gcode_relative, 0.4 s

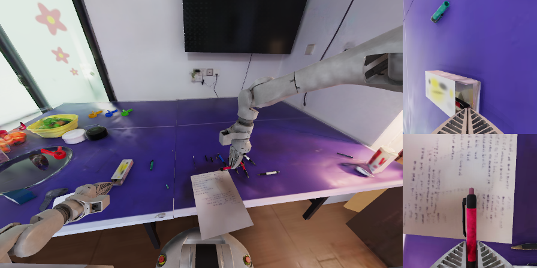R 369 -131 111, -3 8 -100, 96 29 0, 9. L 314 470 32, 85 3 -52, -52 -1 -85, 0. Base. Camera -112 27 610, 84 0 -55, 0 -100 1

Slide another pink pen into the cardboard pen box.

T1 G91 G1 X-4.0 Y56.9 Z6.9 A0.9 B-0.2 C0.7 S0.0
T2 G91 G1 X-18.7 Y-39.8 Z21.9 A-4.7 B-1.1 C-5.3 S32.0
